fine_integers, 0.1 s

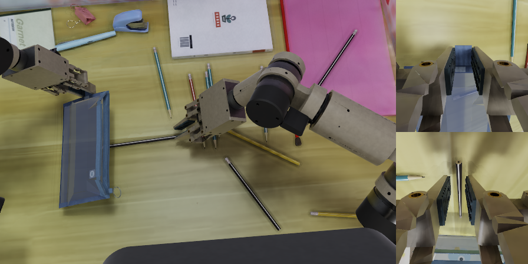R 417 36 35, 1 57 -82, -100 -5 -4, 16. L 508 230 83, 10 -40 -91, 0 -92 40, 16. Camera 99 27 901, 34 -3 -94, -8 -100 0
41655,3552,3501,-19247,18113,5504,1557,50814,22972,8253,27248,357,1393,1647

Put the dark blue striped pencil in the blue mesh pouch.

41655,3553,3302,-19253,18105,5524,1537,50795,22953,8252,27253,370,1385,0
